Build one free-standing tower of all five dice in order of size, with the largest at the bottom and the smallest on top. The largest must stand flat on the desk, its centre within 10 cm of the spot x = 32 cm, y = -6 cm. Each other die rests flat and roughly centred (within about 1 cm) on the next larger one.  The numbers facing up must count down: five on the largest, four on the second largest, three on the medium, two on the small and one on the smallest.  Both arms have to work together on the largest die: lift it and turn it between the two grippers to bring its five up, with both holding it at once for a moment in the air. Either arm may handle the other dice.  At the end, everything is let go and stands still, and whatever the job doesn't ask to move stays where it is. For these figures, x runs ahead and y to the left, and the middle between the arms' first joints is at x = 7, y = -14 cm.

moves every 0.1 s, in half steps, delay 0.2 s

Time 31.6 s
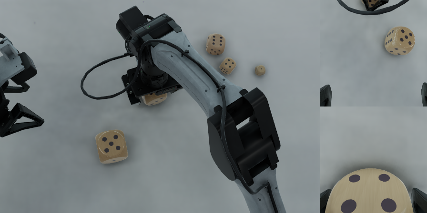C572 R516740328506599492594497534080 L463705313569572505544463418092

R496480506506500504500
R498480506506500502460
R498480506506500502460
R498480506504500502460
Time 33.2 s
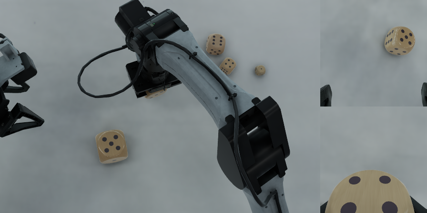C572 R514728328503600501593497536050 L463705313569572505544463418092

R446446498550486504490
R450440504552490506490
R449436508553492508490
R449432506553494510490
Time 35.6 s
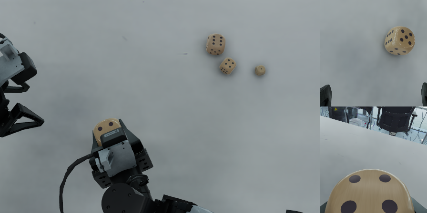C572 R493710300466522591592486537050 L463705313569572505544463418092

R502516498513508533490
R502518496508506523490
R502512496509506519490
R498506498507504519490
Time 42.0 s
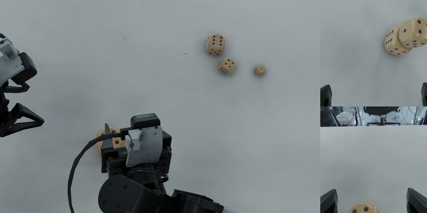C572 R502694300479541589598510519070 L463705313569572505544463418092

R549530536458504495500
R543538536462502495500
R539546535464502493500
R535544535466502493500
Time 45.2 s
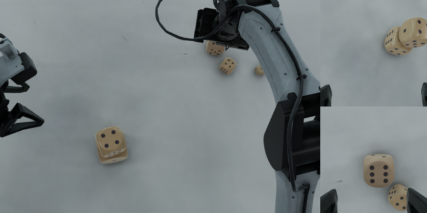C572 R549725359502597524599501486070 L463705313569572505544463418092

R507504489490496497500
R503504482490496497500
R501502486492496497500
R501502488494496498500
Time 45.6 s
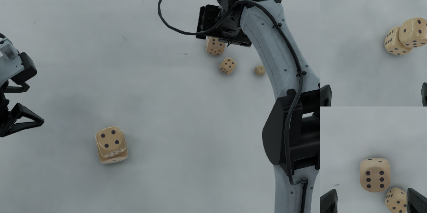C572 R550725360503597522599500486070 L463705313569572505544463418092

R501502490494496498500
R501502490
R500502494
R500502496
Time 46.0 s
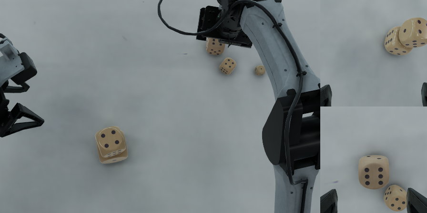C572 R551725359503598521599500486070 L463705313569572505544463418092

hold
hold
hold
hold
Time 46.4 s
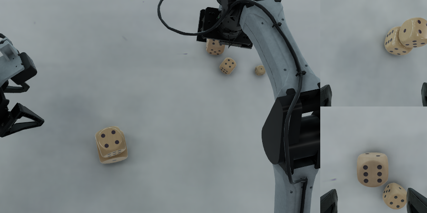C572 R551726358504598519599499487070 L463705313569572505544463418092

R500514504
R502528506
R503544510
R503560508
R505566506
R505564506
R505552508
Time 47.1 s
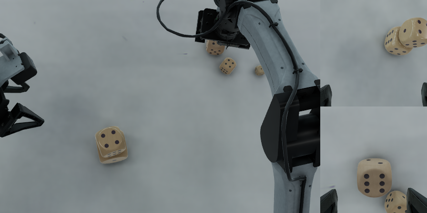C572 R551730360503598520599499488070 L463705313569572505544463418092

R505544508
R505532506
R508526503
R508520499
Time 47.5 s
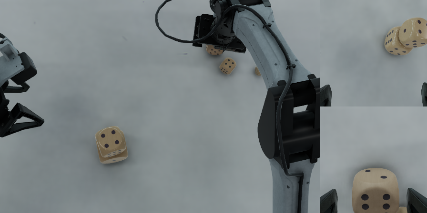C572 R550737361503598519599499488070 L463705313569572505544463418092

R508518497
R506516495
R507516493
R507516493
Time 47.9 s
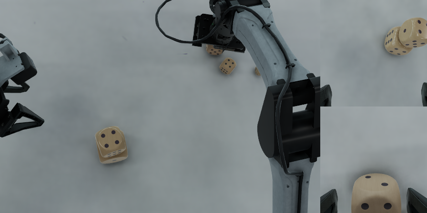C572 R550738362503598520599499488070 L463705313569572505544463418092

R507516493
R506512495498502500460
R504506498500502500460
R502502500500502500460
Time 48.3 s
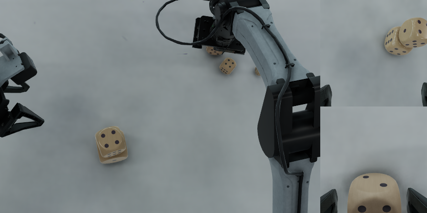C572 R551739361504598519599499488061 L463705313569572505544463418092

R498502500500500500461
R498502500500500500461
R498500500500500500461
R498492500
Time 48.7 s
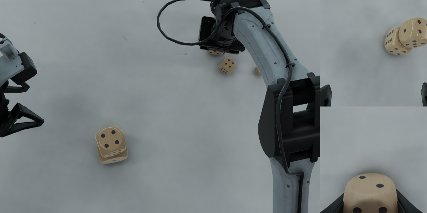C572 R551740361504598519599499487040 L463705313569572505544463418092

R498484500
R498464500
R498444498500498500490
R491424493500486500490
R483410489502472500490
R466414469502460500490
R454418452504452500490
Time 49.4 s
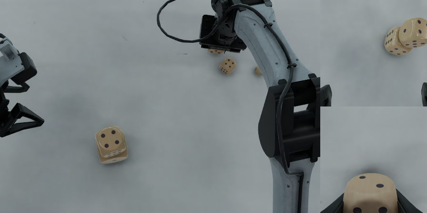C572 R552737360504598518599498489040 L463705313569572505544463418092

R437424441508448503490
R427434436510450503490
R427448440510454505490
R430458448512460505490
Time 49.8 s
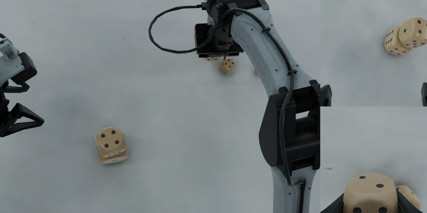C572 R547732352502599515599497510040 L463705313569572505544463418092

R434464450512464505490
R434464450512466505490
R430460450513468507490
R431458454513470507490
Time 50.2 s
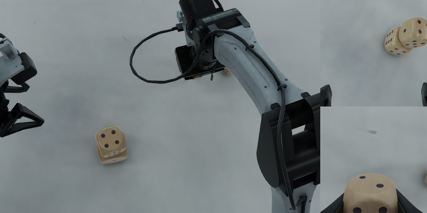C572 R538733340499599513595497530040 L463705313569572505544463418092

R448456472513480509490
R456456478511484509490
R463460481511486507490
R466460479509486507490
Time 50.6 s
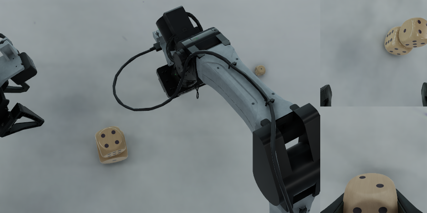C572 R529734332496599514590498543040 L463705313569572505544463418092

R471460484510488505490
R475464490509490507490
R480470496509494507490
R486474499509496507490
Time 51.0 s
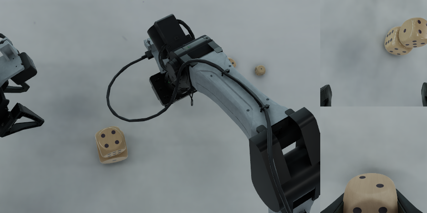C572 R526735328495599514588498547040 L463705313569572505544463418092

R484474501509494507490
R484476501509496507490
R484476503509496507490
R486476505510496505490
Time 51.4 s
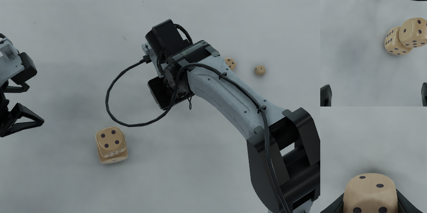C572 R525737327494599514588498548040 L463705313569572505544463418092

R488472505510496505490
R488470505508496505490
R490470503508496505490
R490468503508498505490
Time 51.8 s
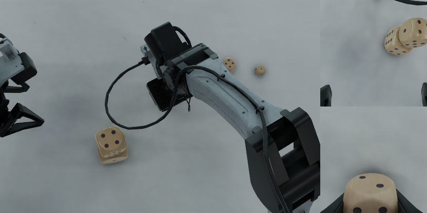C572 R525738327494599515587498549040 L463705313569572505544463418092

R490468503508498505490
R490466503506498504490
R492468503506498504490
R494472504506498502490
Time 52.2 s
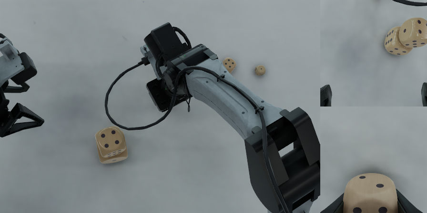C572 R525738327493599515587498549040 L463705313569572505544463418092

R496480504
R498490502
hold
hold
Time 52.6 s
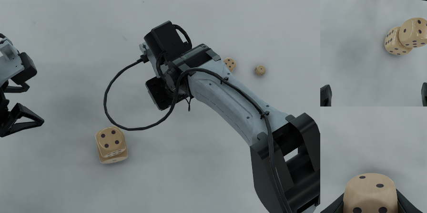C572 R524735327492598518587498550040 L463705313569572505544463418092

R500498504
R498500504
hold
hold
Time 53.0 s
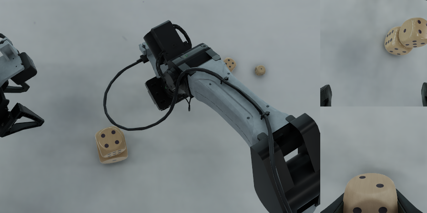C572 R524734327492598518587498550040 L463705313569572505544463418092

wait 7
R500508500
R500512500500500502490
R500518500
R502524498
R504532494
R507538491
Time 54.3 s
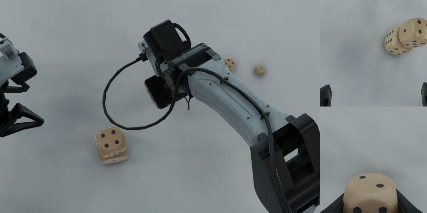C572 R523734328491598520587498550040 L463705313569572505544463418092

R509538489
R509538489
R509538489494502498490
R509538487494502498490
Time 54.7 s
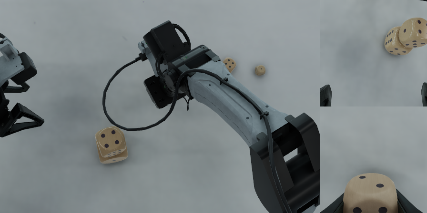C572 R522735329490597521587498550040 L463705313569572505544463418092

R509536487492502497490
R509532487492502497490
R509530487492502497531
R509530487492502497531
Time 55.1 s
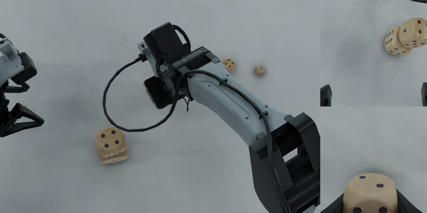C572 R522736329489597522587498550040 L463705313569572505544463418092

R509530487492502497527
R509528487492500497500
R509520489494500498500
R504510494
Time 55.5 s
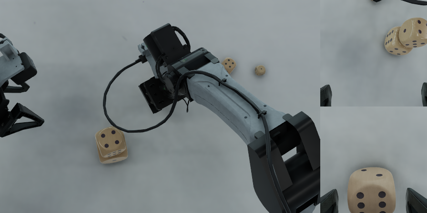C572 R523738328490597520587499550069 L463705313569572505544463418092

R502492498
R500480498
R502460496
R505440492
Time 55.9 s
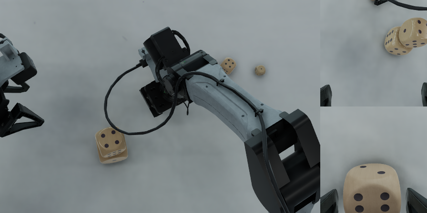C572 R523740327491598518587499550069 L463705313569572505544463418092

R507420493500506502500
R504402498500512504500
R502402504495524508500
R504414504489536509500
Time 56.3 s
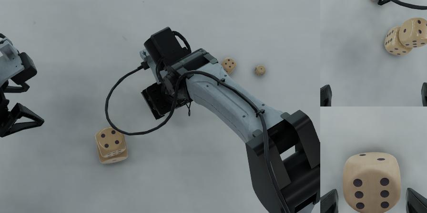C572 R525737325493599514587499550069 L463705313569572505544463418092

R510440501483546509500
R516460497477550506500
R515478493471552506500
R513490493469554506500
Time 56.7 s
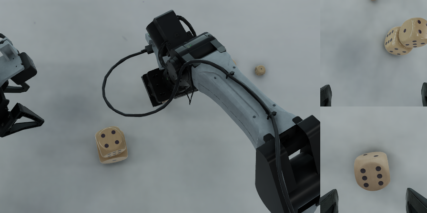C572 R523727327490599513593505536069 L463705313569572505544463418092

R511496493467554505500
R511492493469554506500
R508488497469554506500
R508486495471554506500
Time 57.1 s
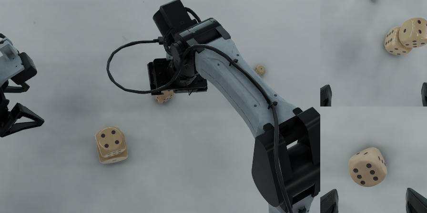C572 R524726328489599502599511510069 L463705313569572505544463418092

R506488495469554506500
R507488493469554506500
R506488496469554506500
R506488496469556506500
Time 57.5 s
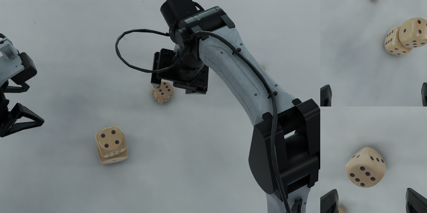C572 R524726329485599493598514484069 L463705313569572505544463418092

R506488496467554505500
R506488495467554505500
R506486495467554505500
R506486495467554505500
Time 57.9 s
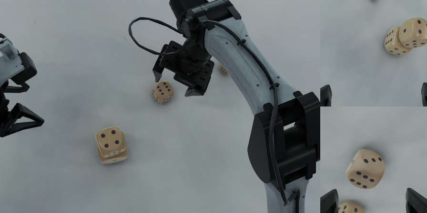C572 R524726331478596485589513457069 L463705313569572505544463418092

R504486496467554505500
R504486498469554506500
R504488496469552506500
R502486496469552506500
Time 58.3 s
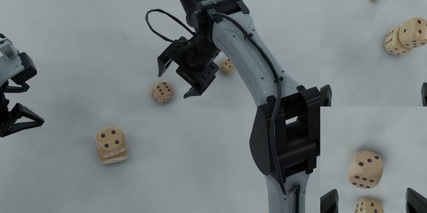C572 R524725333470593478575509435069 L463705313569572505544463418092

R502488496474542504500
R502492494476534504500
R503494492482520503500
R503494492488512501500
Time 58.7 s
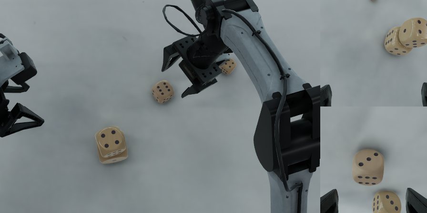C572 R525724335462589476558503419069 L463705313569572505544463418092

R503494490490508499500
R503494490492506499500
R505494492492504499500
R505494492494502498500
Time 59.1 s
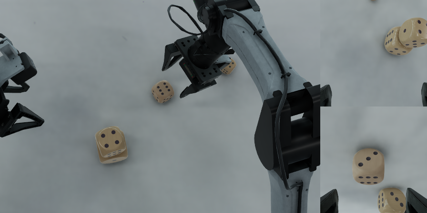C572 R524724335460588475553501415069 L463705313569572505544463418092

R504496494
R502496498
hold
hold
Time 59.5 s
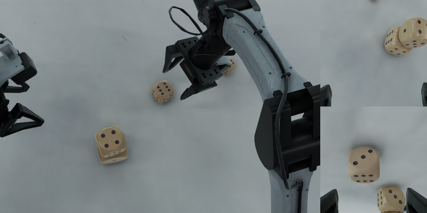C572 R525724334460588473552498415069 L463705313569572505544463418092

hold
hold
hold
hold
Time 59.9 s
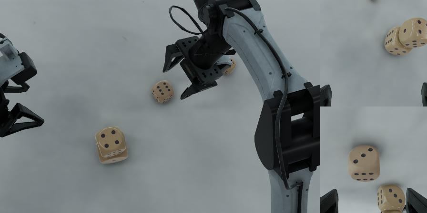C572 R525724334460588473552498415069 L463705313569572505544463418092

R494516504
R487530507502498500500
R479544506
R473552506
R472554498
R471554490
R475548490
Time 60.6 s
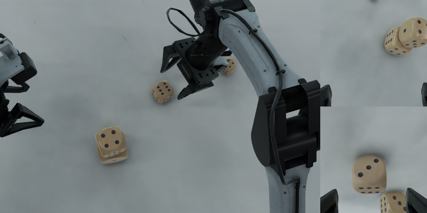C572 R523729335460588473552498414069 L463705313569572505544463418092

R478542494
R484532497
R488524495
R492518495
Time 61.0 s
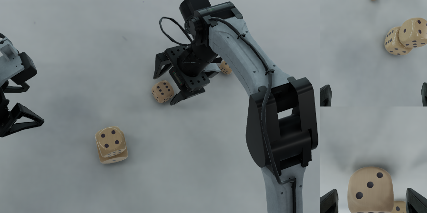C572 R520735334460588473552498415069 L463705313569572505544463418092

R493514493
R493512491
R495512492
R495512490
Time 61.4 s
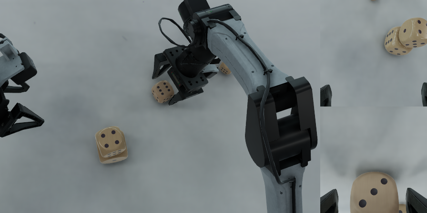C572 R520736335460588475552499414069 L463705313569572505544463418092

R495508492
R496504496498498500460
R498500500500498502460
R500500502500500502460
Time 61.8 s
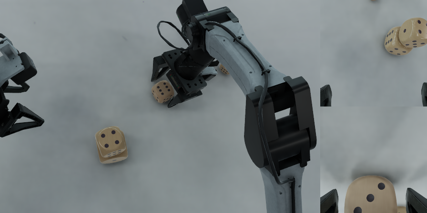C572 R519737333460588474552498415060 L463705313569572505544463418092

R500498502500500502461
R500498502500500502461
R500498502500500502461
R500490502
